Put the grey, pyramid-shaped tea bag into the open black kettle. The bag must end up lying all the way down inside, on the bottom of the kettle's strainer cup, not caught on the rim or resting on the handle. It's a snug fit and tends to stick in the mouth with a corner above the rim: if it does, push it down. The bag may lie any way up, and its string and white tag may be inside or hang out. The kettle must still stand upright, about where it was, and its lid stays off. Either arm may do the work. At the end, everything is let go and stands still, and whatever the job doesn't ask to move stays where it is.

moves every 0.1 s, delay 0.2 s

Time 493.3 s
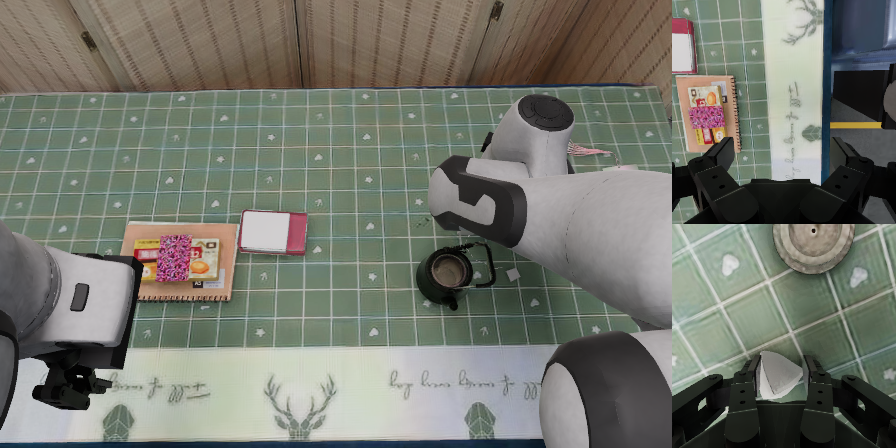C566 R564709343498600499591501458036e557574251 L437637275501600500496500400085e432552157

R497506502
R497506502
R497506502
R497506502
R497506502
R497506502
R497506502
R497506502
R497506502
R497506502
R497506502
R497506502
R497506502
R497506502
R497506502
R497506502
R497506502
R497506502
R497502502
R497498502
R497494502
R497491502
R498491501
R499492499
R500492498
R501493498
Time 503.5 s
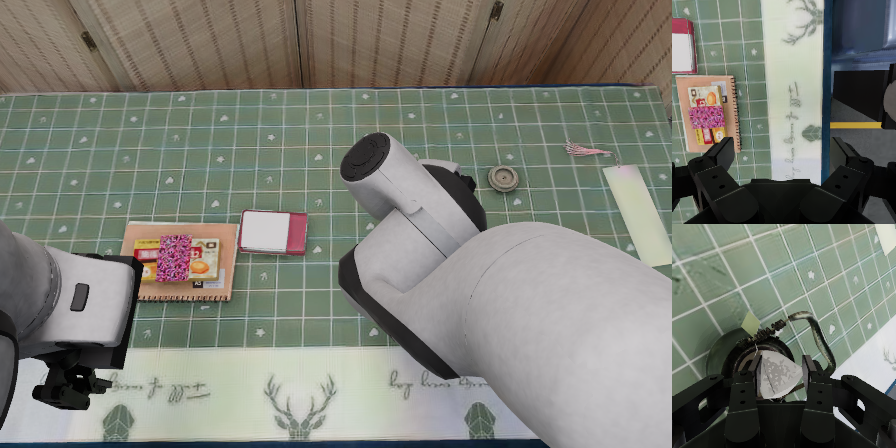C566 R550690316551586491576451457035e540559232 L437637275501600500496500400085e432552157

R497507495
R498506495
R499506495
R500507496
R500508497
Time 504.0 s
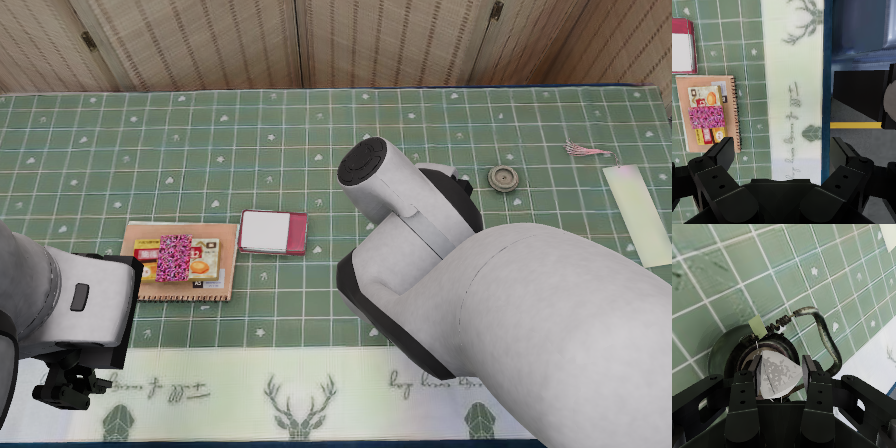C566 R549691315551586491576451457035e540560232 L437637275501600500496500400085e432552157

R501509498
R502510500
R502510500
R502509500
R502509500
R502509500
R502509500
R502509500
R502508500
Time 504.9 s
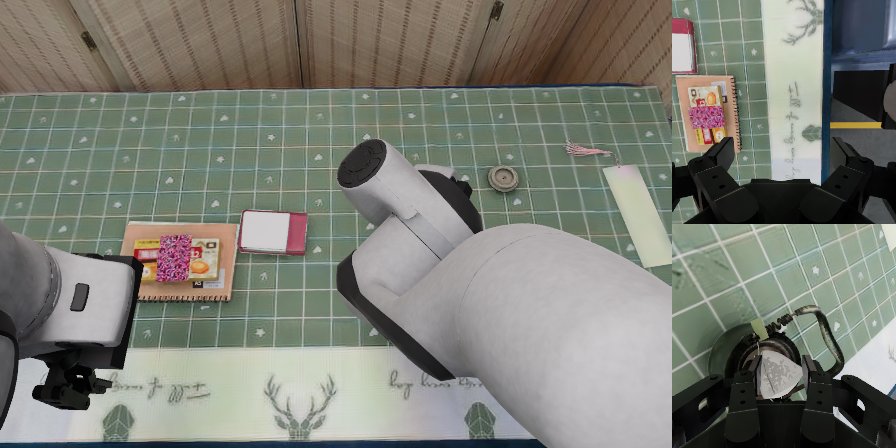C566 R549692315551586491576451457035e539560233 L437637275501600500496500400085e432552157

R502507499
R502505499
R503505499
R503505499
R503505499
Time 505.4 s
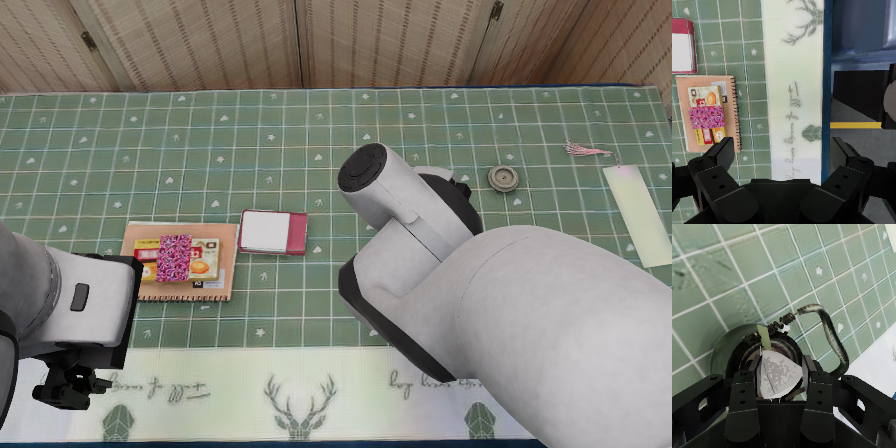C566 R549693315550586493576452457035e539560233 L437637275501600500496500400085e432552157

R502505498
R502505498
R502505498
R502504498
R502504498
R502504498
R502504498500500500514
R502504498500500500509
R502504498500500500509
R501505497
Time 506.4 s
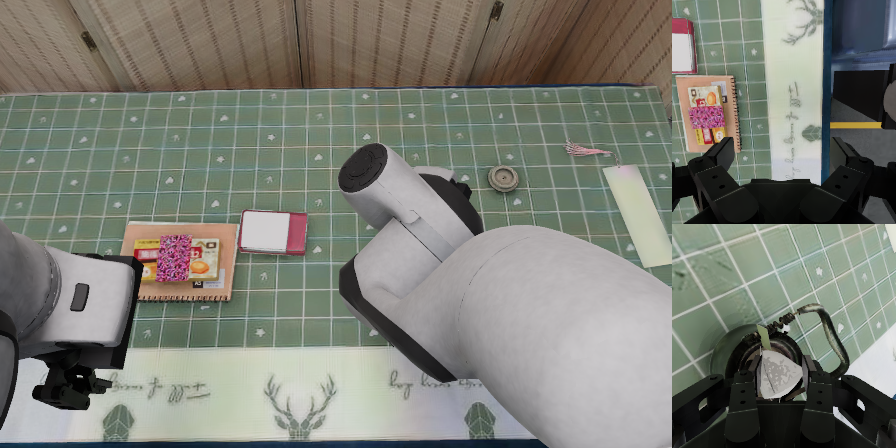C566 R549693315550586493576452457040e539560233 L437637275501600500496500400085e432552157

R501505497
R500505497
R500505497
R500505497
R500505497
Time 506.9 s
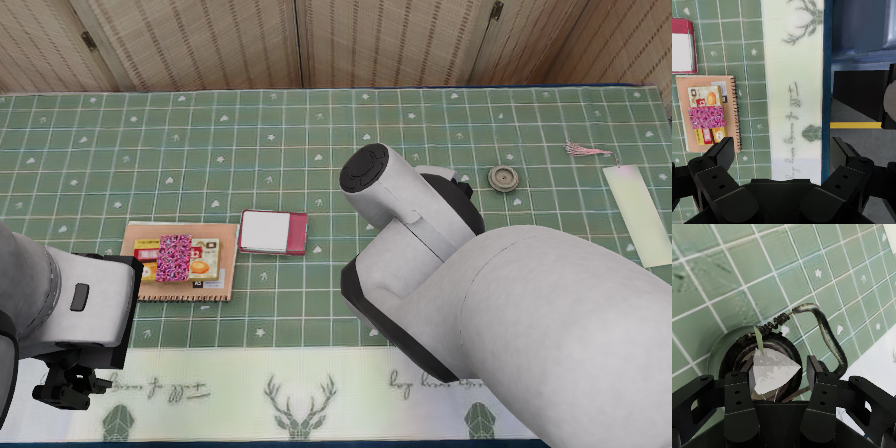C566 R550693316550586493576452457044e540560233 L437637275501600500496500400085e432552157

R500505497
R500498497
R500492498
R494483498
R488473499
R489473499500499508500
R489474499501499516500
R492477497501499523500
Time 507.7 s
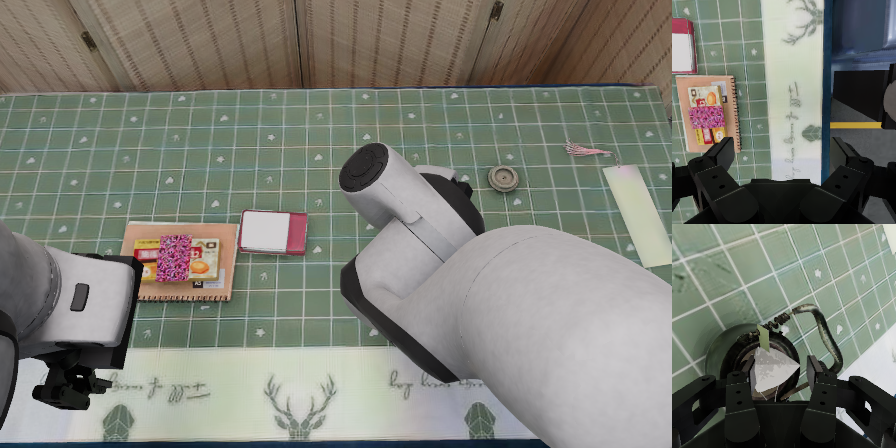C566 R549692316550586494577452457044e540560232 L437637275501600500496500400085e432552157

R497480494501498527500
R500482491502497529500
R499483489502497529500
R496483489502496529500
R494483489502496529500
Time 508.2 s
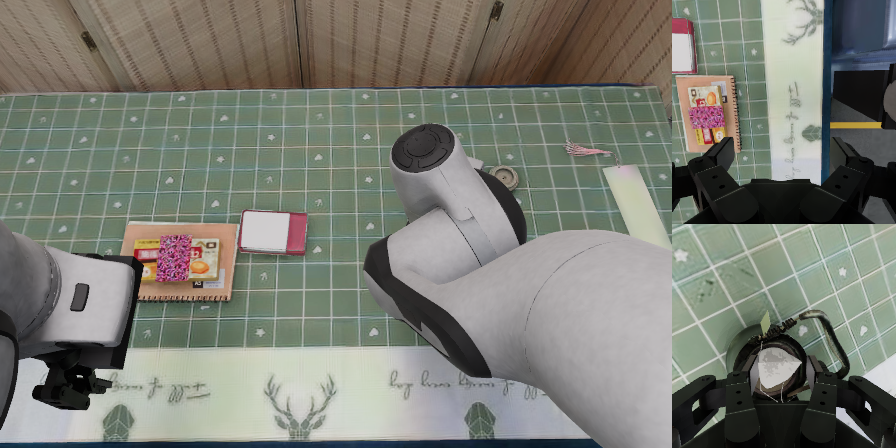C566 R548690318526596497586475456044e546556229 L437637275501600500496500400085e432552157

R492483491502496521500
R492484492502497513500
R490485493501497507500
R487486493501497505500
R487486493501497505500
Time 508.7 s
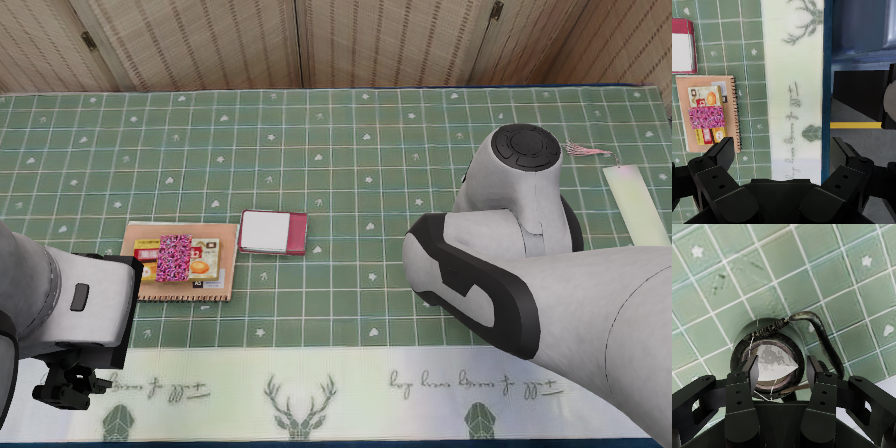C566 R550689317502600499590497457044e553554226 L437637275501600500496500400085e432552157

R489486494501498504500
R493486494500498504500
R496489495
R499493496
R500498497
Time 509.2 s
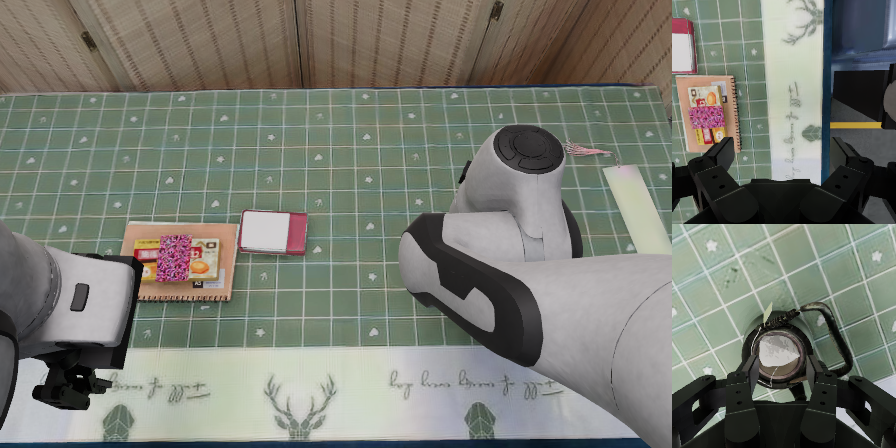C566 R547687316499600500591501458044e553552224 L437637275501600500496500400085e432552157

R501502499
R501504501
R501504502
R501504503
R500503503
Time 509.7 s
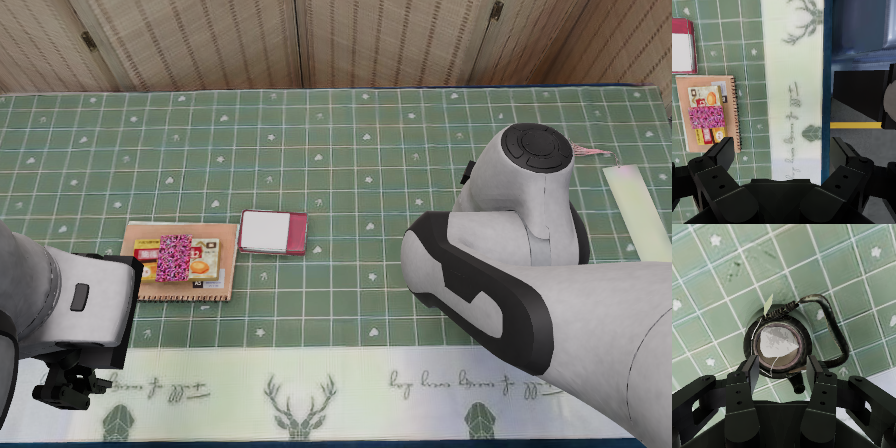C566 R547685315498600499591502459044e554551222 L437637275501600500496500400085e432552157

R500503503
R500503503
R500503503
R499502504
R499501504
R499500504
R500499503
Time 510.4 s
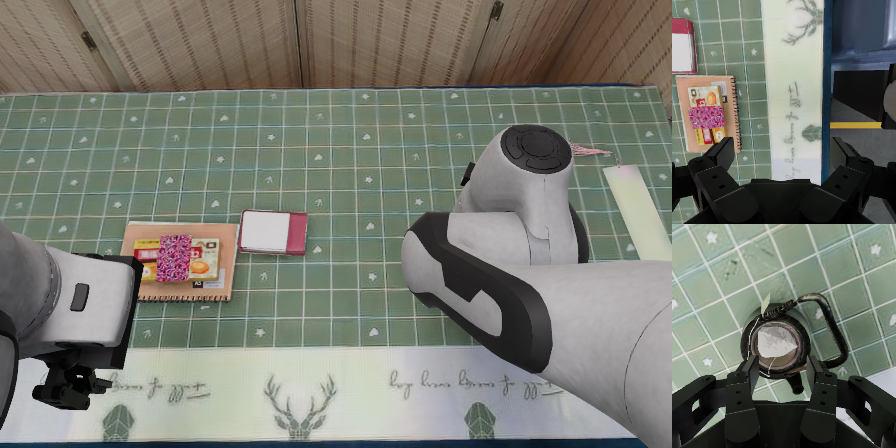C566 R547686314498600499591501459044e553552222 L437637275501600500496500400085e432552157

R500499502
hold
hold
hold
hold
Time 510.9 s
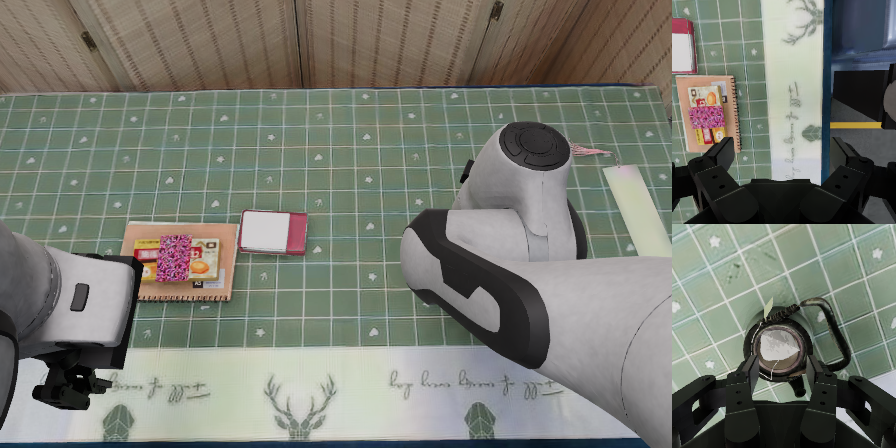C566 R547686315498600499591502459044e553552223 L437637275501600500496500400085e432552157

R498504501500500500460
R496507502500500500460
R495510504500500500460
R494512506501500499473
R496515506501500499488
R497518504
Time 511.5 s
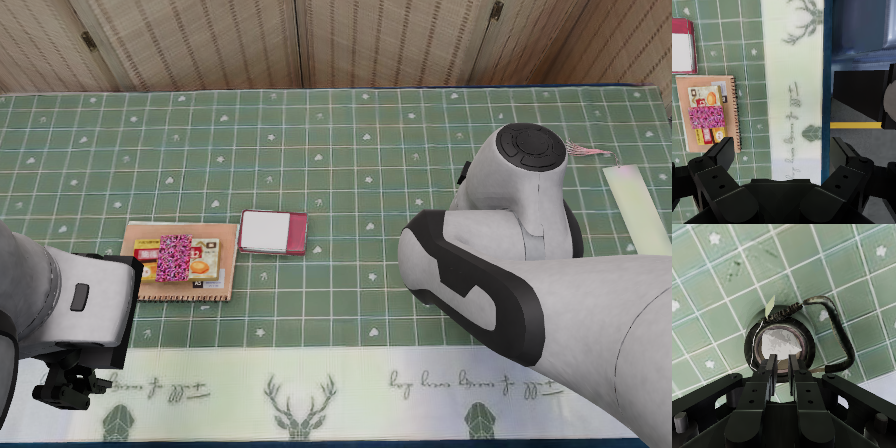C566 R546687315498600499591501459012e553552224 L437637275501600500496500400085e432552157

R498519502
R499519501
R499518501
R499515501
R499513501
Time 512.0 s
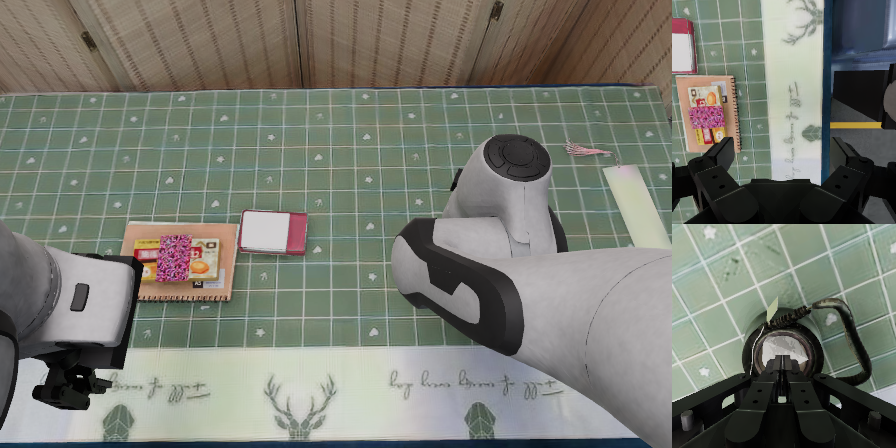C566 R545694316498600499592501460002e552555228 L437637275501600500496500400085e432552157

R499509501
R499508501
R499509501
R499510500
R499511500
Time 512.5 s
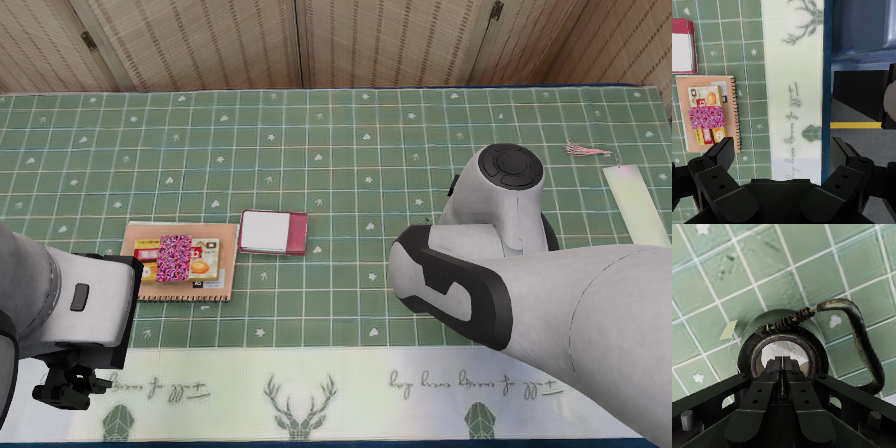C566 R545697316499600499591501460002e551556231 L437637275501600500496500400085e432552157

R499510500
R499510500
R499510500
R499510500
R499510500
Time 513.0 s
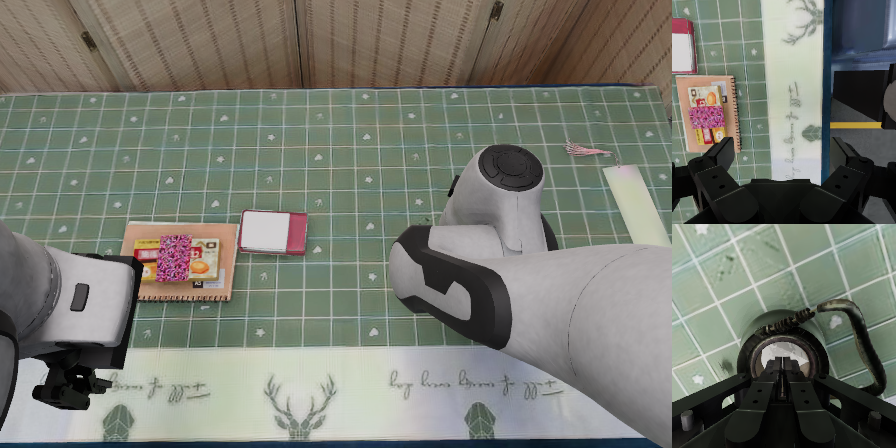C566 R545698316498600499591501459002e551557231 L437637275501600500496500400085e432552157

R500509499
R500509498
R500509498
R500509498
R500509498
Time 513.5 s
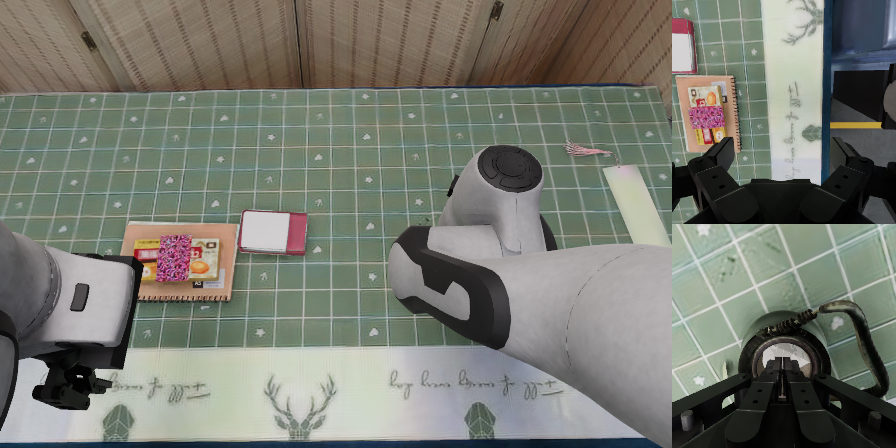C566 R545698316498600500591501459002e551557231 L437637275501600500496500400085e432552157

R500509498
R500509498
R500509498
R500509498
R500509498
R500497499
R500484500
R500468500
R500451500
R501443498500500500514
R502440496500500500509
R504447493501500499540
R505455492500500498540
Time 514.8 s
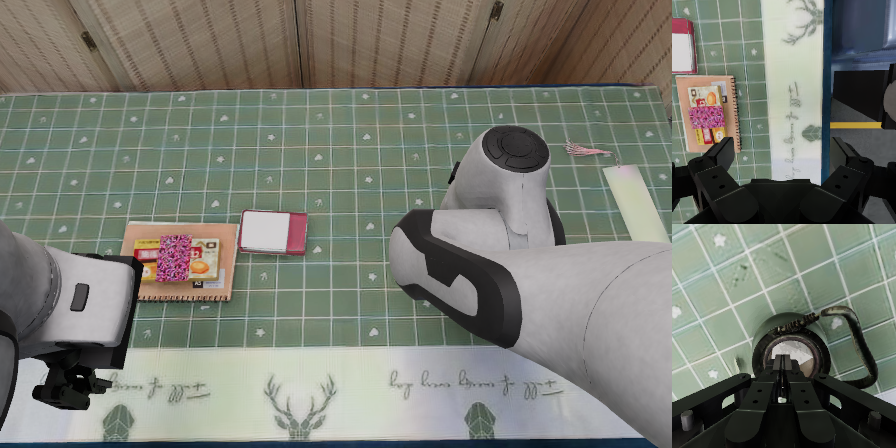C566 R544690318497600499591502460008e552555228 L437637275501600500496500400085e432552157

R506470491500500498540
R507481491500500497540
R507488492500500497540
R507492492499500497536
R507492491499500497524
